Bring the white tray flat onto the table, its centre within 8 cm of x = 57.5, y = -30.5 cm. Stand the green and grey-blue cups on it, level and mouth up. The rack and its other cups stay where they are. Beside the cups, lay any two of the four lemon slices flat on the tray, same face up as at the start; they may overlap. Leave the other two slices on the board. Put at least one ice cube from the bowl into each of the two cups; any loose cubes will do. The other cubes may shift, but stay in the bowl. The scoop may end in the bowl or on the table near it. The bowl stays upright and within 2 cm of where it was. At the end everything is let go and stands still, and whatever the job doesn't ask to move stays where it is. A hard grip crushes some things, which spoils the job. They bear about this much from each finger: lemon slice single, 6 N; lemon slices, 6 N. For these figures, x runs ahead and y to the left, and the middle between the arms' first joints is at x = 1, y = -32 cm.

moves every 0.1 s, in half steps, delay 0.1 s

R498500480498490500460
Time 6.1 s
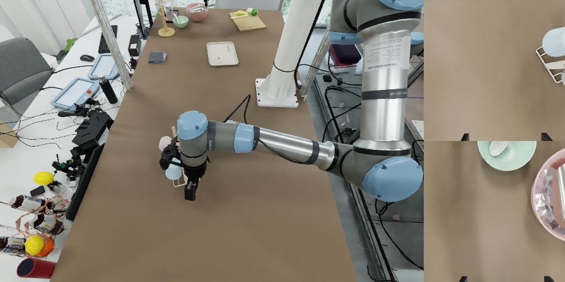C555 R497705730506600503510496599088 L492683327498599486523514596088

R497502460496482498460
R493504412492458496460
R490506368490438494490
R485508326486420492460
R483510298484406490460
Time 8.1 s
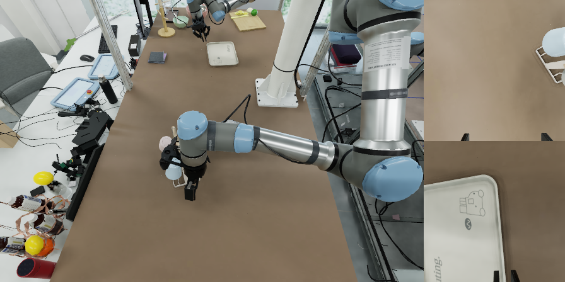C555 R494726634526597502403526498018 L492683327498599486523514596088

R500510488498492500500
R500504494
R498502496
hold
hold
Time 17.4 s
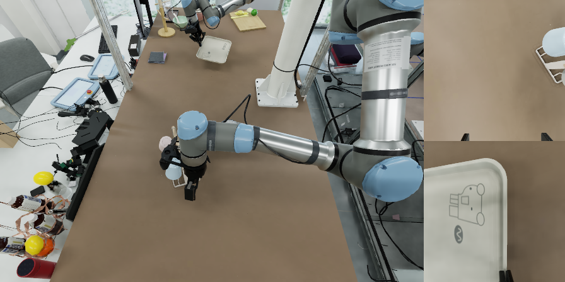C555 R486735633526596491407528526005 L492683327498599486523514596088

R480496360494588494495 L485496590502484502488
R478498360494588494495 L476500628504480504488
R478500360494588494495 L472502656504474504490
R478502360494588494495 L469506676504472504493
R478504360494588494495 L469510686504470504500
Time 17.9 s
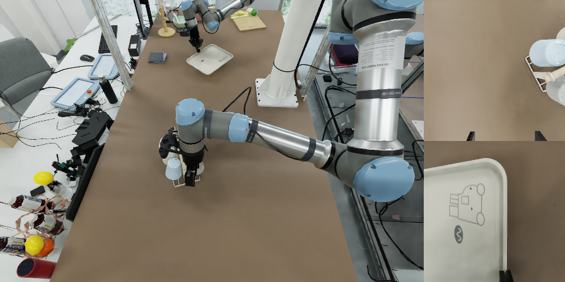C555 R483735612521595478429531564005 L489683341498599487515513598076

R478506360494588494495 L467514690504470504500
R478508360494588496495 L467516692504468504500
R478512360494588496495 L467520692504468504500
R478514362494588496495 L467522694504468504500
R478520362494582496495 L467524692504468504500
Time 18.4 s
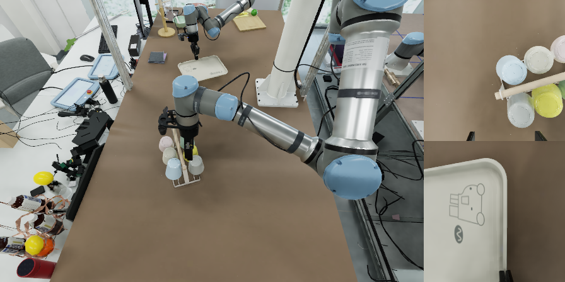C555 R479737592511594468466534588005 L484686369498599488498511599076

R478524364494576496495 L467528692504468504500
R480534370496558496495 L469536690506468504500
R482544376496544498495 L469542688506468504500
R486550398498528498495 L471550670504470504500
R487556418498516500495 L474556652504474504500
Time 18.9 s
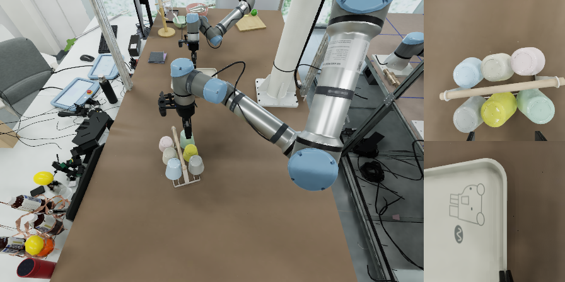C555 R476742572500593464500536593005 L479690398498600491481509598076

R491550444498508500495 L480550614502480502500
R495542464 L485542580502486502500
R496530478 L491528548502490502500
R498520488 L496516528
R498512492 L498508514
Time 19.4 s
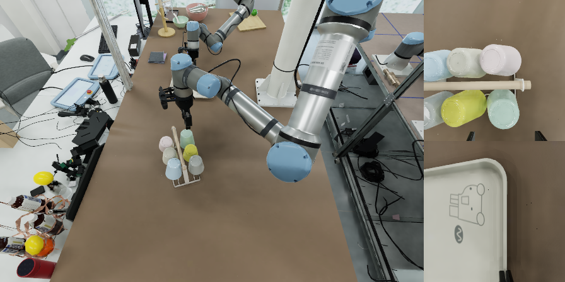C555 R475749564499593463505537593005 L476697414497600492471507596076

R498506494 L498504508
R498502496500500500514 L498502504
R498500496500500500513 L498502504
R498498496500500500513
R500498496500500500513
